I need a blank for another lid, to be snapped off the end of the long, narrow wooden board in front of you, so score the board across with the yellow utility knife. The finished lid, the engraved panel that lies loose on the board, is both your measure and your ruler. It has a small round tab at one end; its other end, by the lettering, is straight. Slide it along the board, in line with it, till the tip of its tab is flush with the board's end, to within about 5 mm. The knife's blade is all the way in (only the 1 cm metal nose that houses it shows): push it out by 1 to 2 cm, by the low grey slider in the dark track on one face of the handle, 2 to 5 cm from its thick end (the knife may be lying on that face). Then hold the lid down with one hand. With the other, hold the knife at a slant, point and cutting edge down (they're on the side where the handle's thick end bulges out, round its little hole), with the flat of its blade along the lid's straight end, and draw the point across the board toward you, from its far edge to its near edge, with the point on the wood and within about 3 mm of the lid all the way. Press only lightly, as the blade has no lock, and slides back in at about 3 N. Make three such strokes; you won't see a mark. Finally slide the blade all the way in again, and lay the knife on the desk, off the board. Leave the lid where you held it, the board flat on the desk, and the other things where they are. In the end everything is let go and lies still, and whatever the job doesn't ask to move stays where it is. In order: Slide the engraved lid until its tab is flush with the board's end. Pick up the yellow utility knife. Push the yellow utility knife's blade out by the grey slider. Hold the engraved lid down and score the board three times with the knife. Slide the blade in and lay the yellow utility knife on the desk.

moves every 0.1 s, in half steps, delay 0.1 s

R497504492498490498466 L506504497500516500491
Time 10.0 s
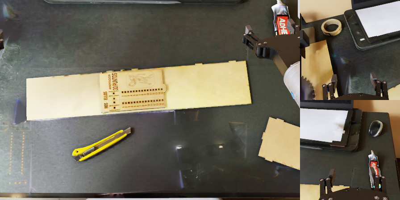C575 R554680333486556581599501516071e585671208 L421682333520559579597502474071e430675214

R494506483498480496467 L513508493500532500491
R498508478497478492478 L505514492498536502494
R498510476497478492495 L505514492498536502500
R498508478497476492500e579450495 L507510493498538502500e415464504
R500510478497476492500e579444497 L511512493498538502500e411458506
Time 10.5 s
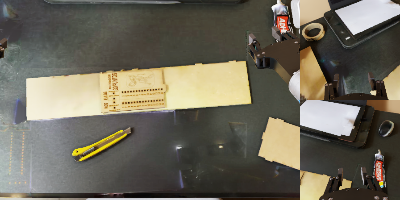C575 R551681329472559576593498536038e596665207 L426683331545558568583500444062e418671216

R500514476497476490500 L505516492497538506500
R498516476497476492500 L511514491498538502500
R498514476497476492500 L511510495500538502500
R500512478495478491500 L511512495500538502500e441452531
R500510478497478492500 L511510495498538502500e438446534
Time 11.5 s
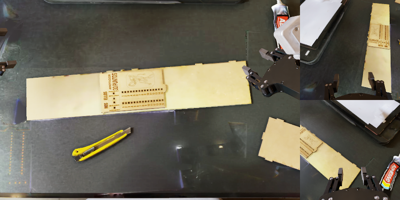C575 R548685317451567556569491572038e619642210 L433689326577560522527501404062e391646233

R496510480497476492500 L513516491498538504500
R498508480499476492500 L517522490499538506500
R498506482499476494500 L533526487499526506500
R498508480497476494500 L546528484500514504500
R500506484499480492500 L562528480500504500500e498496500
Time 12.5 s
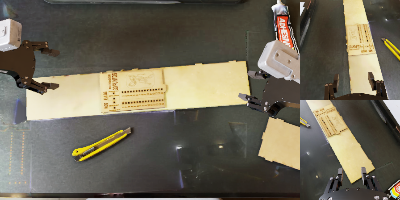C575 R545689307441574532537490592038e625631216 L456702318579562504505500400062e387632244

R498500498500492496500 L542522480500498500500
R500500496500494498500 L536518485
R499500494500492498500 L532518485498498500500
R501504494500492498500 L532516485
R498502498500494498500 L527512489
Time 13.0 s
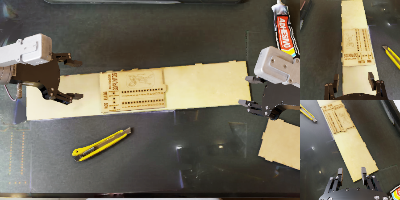C575 R544689305440575528530489595038e625631218 L465706315579561506507500400062e387635243

R500502498 L523510492500498500500
R500500498500496498500 L519510492
L513508491
R500500500 L511506493
R500500498498498500500 L513506495
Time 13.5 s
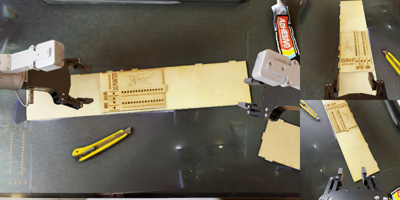C575 R544690304440576526527489596038e625631219 L469708314579561507508500400062e388636243

L513508495
R500500500500496498500 L513508493
L509504495
L504502496
hold
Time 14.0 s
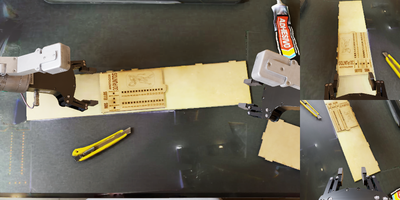C575 R544690304440576524525489596038e625631219 L471709313579561507508500400062e388637243

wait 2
L504504496
L507506495
L509508493
L507510493
L507510495
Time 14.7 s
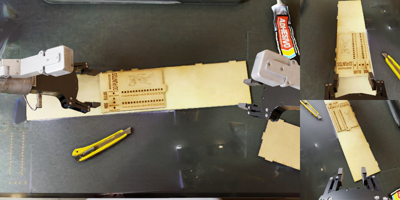C575 R544690304440576524525489596038e625631219 L472711312579561507508500400062e389637243

L505508494
L502510498
L500512498
L500512500
L498510500
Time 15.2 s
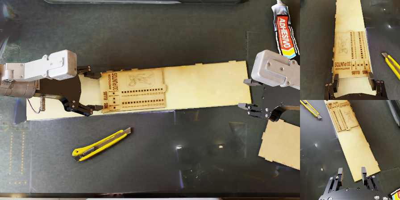C575 R544690304440576524525489596038e625631219 L473713311579561506508500400062e389638243

L498510500
L500510500
L500510500
L500510502
L498512500
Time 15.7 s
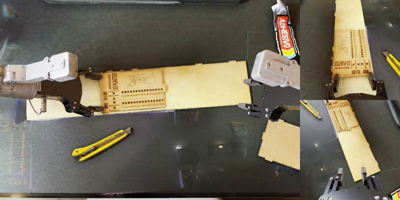C575 R544690304440576524525489596038e625631219 L473714312579561506508501400062e390639244

L500500500
L500500500500500500500
L498498500
hold
hold
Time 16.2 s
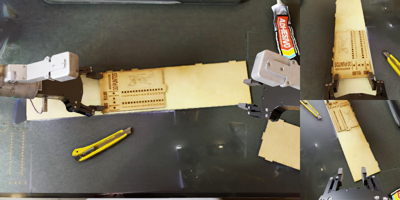C575 R544690304440576524525489596038e625631219 L474714312579561506508500400062e390639244

hold
L516500502
L534498503500500502500
L556498503
L564498504
L570498503
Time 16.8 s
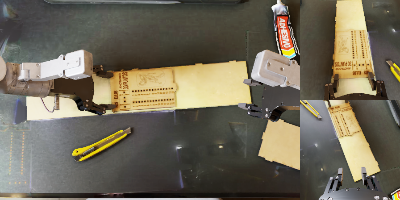C575 R544690304440576524525489596038e625631219 L483714312578562507508500400062e393641247

L568498504
L568500504
L568500504
L568500502e537528516
L568500502e539530516
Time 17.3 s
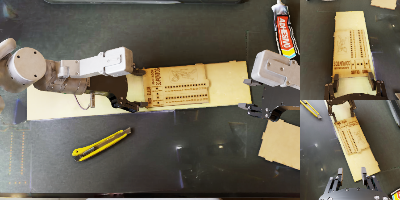C575 R544690304440576524525489596038e625631219 L499714314578562506507501400062e400646252

L542498502
L534500503
L535502507
L542500504
L524500504
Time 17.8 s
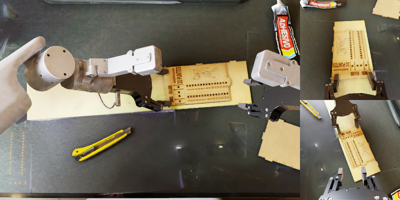C575 R544690304440576524525489596038e625631219 L510714314579561506508500400062e406650254

L518500504
L518500504
L522500502
L516500504
L514500503
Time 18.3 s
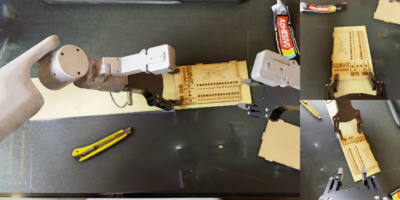C575 R544690304440576524525489596038e625631219 L515714314579561506508500400062e410651256

L512502503
L512502501
L512500503
L510500503
L504500502
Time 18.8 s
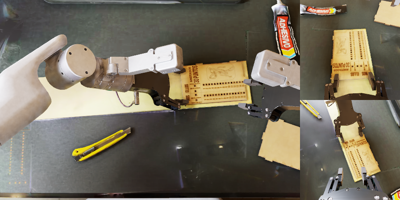C575 R544690304440576524525489596038e625631219 L518714315579561506508500400062e411652257

hold
hold
hold
L478482500502500500468
L454462496504500500468
L452458499504500500478
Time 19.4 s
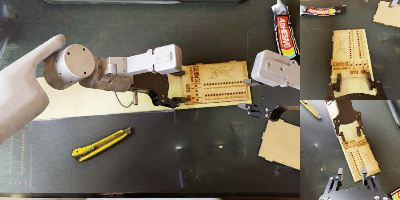C575 R544690304440576524525489596038e624632220 L514711314579561507507501400034e408650255

R473510493498492498500 L458468496512500499495
R445518485498482496500 L459476492520500498500
R425514485498478498500 L453484485522500498500
R452504495500486500500 L471490489512500497500
R452504495500486500500 L471490489512500497500
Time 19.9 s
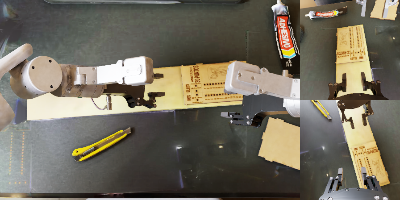C575 R534693301440578515513490599038e620639226 L504706312579559515507515401030e397645248

R445514489498482496500 L465484491520500498500
R425514485498478496500 L453484487522498498500
R452504495500486498500 L473488489512500497500e479494466
R452504493500486498500 L471490489512500499500e479494466
R445516489498480496500 L465484489518500498500
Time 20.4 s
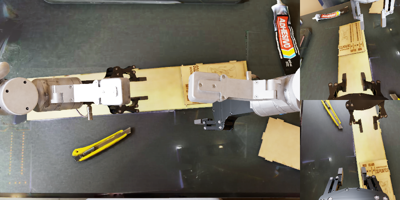C575 R522697298442581506498491600038e614645236 L496702310580555524508530405030e390642240

R427516483496476496500 L453484485522500498500
R454506494500486498500e482500542 L471490489512500497500
R452506493500486498500e482494544 L471492489512500499500
R449516491499482494500 L463484488520500498500
R429516485498478496500 L453484485522500498500
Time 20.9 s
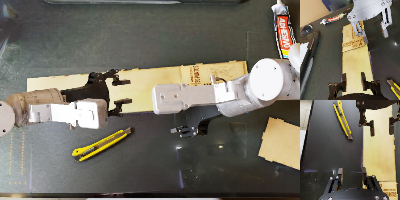C575 R508702294445584494481495598038e607647247 L486699307581549533508546411030e384637232

R455506492500486498500 L473492489510500499500
R455508492498486498500e472490544 L473492489512500499500
R443516489498482496500e460488558 L463484488520500498500
R431516487501476494500 L451486485520498498500
R456506494500486498500 L471490489512500499500
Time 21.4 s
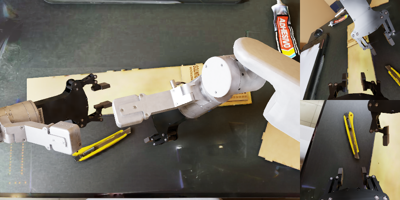C575 R494706290450585484465497594038e596648259 L477696305582541540510559420030e380630226

R455506492498486498500 L473492489512500499500
R449514489498482496500e451484548 L469484491518500498500
R441512486498480496500e447480551 L463490488516500500500
R456510496500486496500 L469492489512500499500
R472504497500492498500 L482496494506500499500
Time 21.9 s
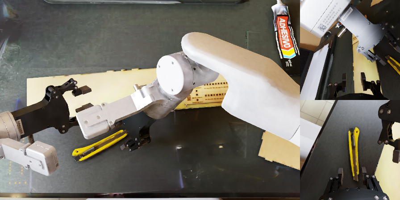C575 R483709288456586476453500588038e586646268 L470693303582535545510569428030e377624221

R490500497 L482496494506500499500
Re505478515 L478492494510500499500
Re507474515 L475496492510500501500
R505500507 L481496492508500499500
R502500504 L486498495506500499500
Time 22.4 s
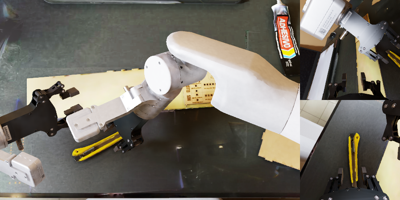C575 R482709288457587476451500587038e583643271 L465691301582530548511575434030e377621219

L488500495
L488498495504500500500
Re505478513 L486498495506500501500
Re505476513 L489498493504500498500
R503498506 L492500495
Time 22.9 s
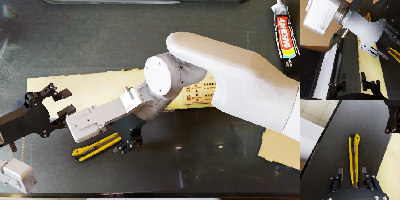C575 R481709287456587476451500587038e584642272 L462690300583528549511578438030e376620218

R500500500 L496502498
hold
hold
hold
hold
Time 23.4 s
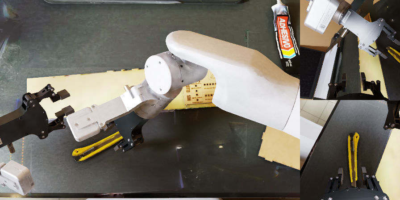C575 R481709287456587476451500587038e584641273 L462690300583527549511577438030e376619218

hold
R498506500
R498510502
R496512500
R496514498
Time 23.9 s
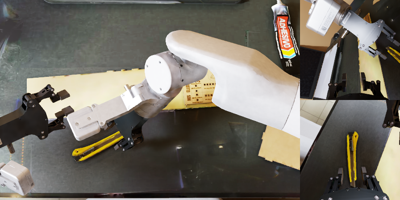C575 R481710288456587476451500587038e583641273 L462690300583527549511577438030e376619218

R496516498
R496514498
R496514498
R494514497e495494506
R496512498e497494506
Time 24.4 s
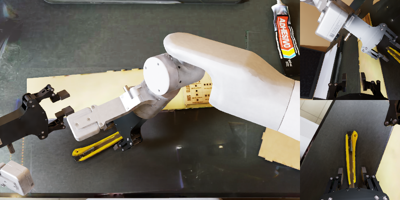C575 R481714288456586475452500588038e582642273 L462690300583527549511577438030e376619218

R498508500
R498510500
R498510498
R498512498
R498512498
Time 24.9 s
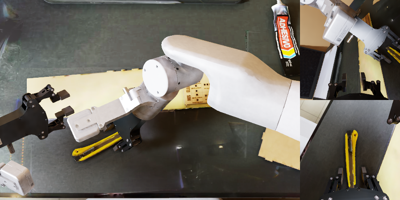C575 R480716288456587476451500587038e582641273 L462690300583527549511577438030e376619218

R498512496
R500500500
hold
R500498500
hold
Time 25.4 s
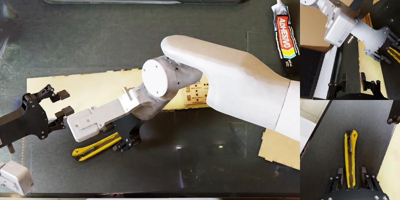C575 R480716288456587476451500587038e581642273 L462690300583527549511577438030e376619218

hold
hold
R498500496500500500461
R499502494500500500461
R499502494500498502474
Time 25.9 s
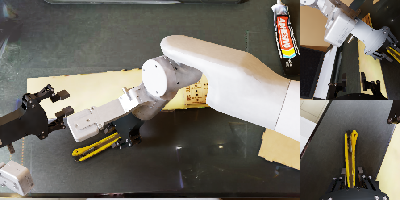C575 R480716288456587476451500587017e582641273 L462690300583527549511577438030e376619218

R500502496500498500483
R506476501500502498483
R510450505498504498483
R524442522490514495490
R541452536483524490490
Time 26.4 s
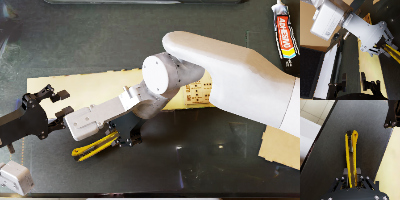C575 R482708288457587474455505589017e583638274 L462690300583527549511577438030e376619218

R550460545481528486490
R552462547481528486490e519458514
R531476531491518493490e513462511
R537478534491518491490
R545470532483524486490
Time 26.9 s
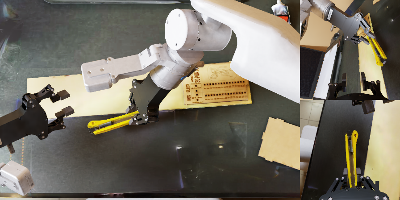C575 R494700297460586468478524594017e587630276 L462690300583527549511577438030e376621218

R533476531491518491490
R524478526492514495490 L530500501510500499500
R530476523487516493490e505458511 L560500502520500500500
R535472533487520491490e507448515 L577498497520500496500
R540474540491520487490 L572498501520500496500
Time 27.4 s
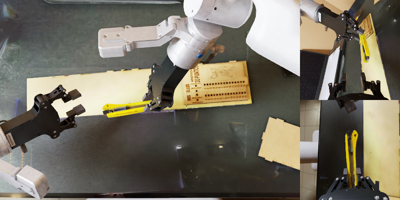C575 R501694303461585465493535593017e589624278 L470690301582522552511584447030e378625219

R535476531491518489490 L566498502518500496500
R530480525491514493490 L556498503515500495500
R524484518490512495490e501460508 L544498502512500497500
R513492511496508498490e499460508 L531502507506498499500
R509496511 L525502510
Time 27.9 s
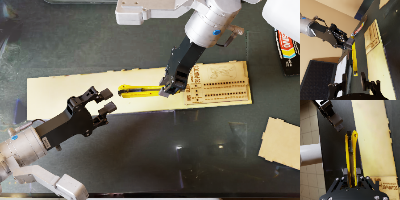C575 R507690308462585463506543590017e589617279 L483690302583514555513590458030e381635222

R504498502 L521502512
L517500512
Re493478505 L513500509
Re493474507 L511500509
R504498504 L511500509
